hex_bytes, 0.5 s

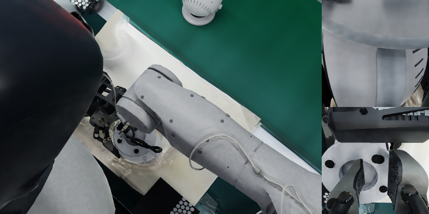R -67 927 278, -21 97 15, 59 0 81, 23. L -68 1027 249, 74 19 -64, -63 -12 -77, 91. Camera 1098, 0 95 31, 100 0 0

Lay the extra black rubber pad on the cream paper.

7E08168767FD809801DD78008008008008008004D9
